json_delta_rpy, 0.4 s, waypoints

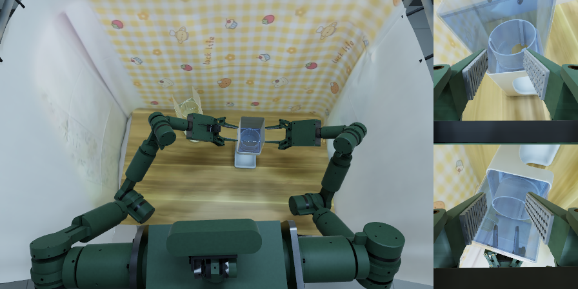R 455 -224 260, 28 65 -71, -95 7 -31, 47. L 467 -84 256, 9 -78 -62, -97 7 -24, 44. Camera 30 -4 1302, 35 -1 -94, -3 -100 0

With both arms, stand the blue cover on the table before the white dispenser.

{"right": {"position": {"x": 0.6, "y": 3.6, "z": 0.0}, "rotation": {"roll": 0.0, "pitch": 0.8, "yaw": 0.0}, "grip": 0.55}, "left": {"position": {"x": -0.2, "y": -3.7, "z": -0.2}, "rotation": {"roll": 0.1, "pitch": 0.2, "yaw": 0.7}, "grip": 0.53}}
